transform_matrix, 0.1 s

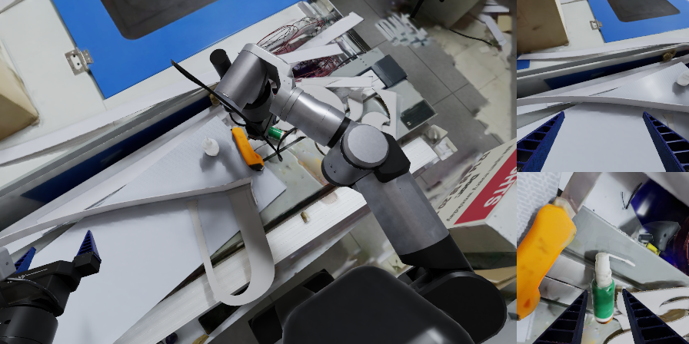R 506 -201 25, -1 -17 -99, 56 -82 13, 48. L 441 316 229, 79 -22 -58, -26 -96 1, 103. Camera 214 23 784, 25 -16 -95, -53 -85 0
right matrix: 0.828 0.560 -0.008 0.506 0.551 -0.817 -0.168 -0.201 -0.100 0.135 -0.986 0.025; gripper: 0.048
left matrix: 0.560 -0.264 0.785 0.441 -0.143 -0.965 -0.222 0.316 0.816 0.012 -0.578 0.229; gripper: 0.103

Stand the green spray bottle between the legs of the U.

right matrix: 0.824 0.566 -0.007 0.504 0.557 -0.812 -0.174 -0.199 -0.104 0.140 -0.985 0.020; gripper: 0.005
